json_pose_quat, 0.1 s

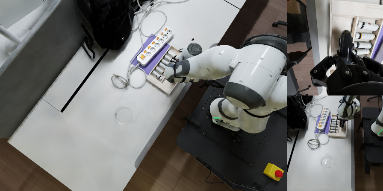R 354 -72 73, 6 0 -100, 100 1 6, 38. Camera 329 346 1231, 9 -14 -99, -83 -56 0
{"arm": {"position": [0.354, -0.072, 0.073], "rotation": [0.020, 0.704, 0.710, 0.022], "gripper": 0.038}}

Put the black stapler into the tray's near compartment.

{"arm": {"position": [0.348, -0.076, 0.073], "rotation": [0.028, 0.720, 0.693, 0.019], "gripper": 0.000}}
